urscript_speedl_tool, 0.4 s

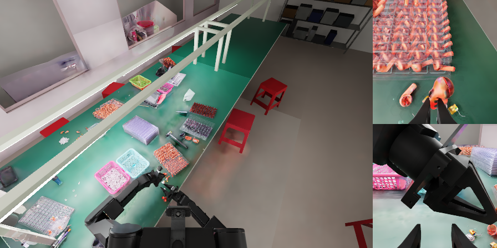R -141 1140 441, -82 -5 56, 56 2 83, 27. L -148 1154 524, 62 62 48, 63 -3 -78, 6. Camera 1215, 1 75 66, 100 -1 0

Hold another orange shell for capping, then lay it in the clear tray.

speedl(in_tool([0.001, -0.002, 0.003, 0.00, 0.00, 0.00]), a=5) # right
rq_move(184) # right
speedl(in_tool([0.137, -0.074, 0.152, 0.19, -0.95, -0.20]), a=5) # left
rq_move(255) # left
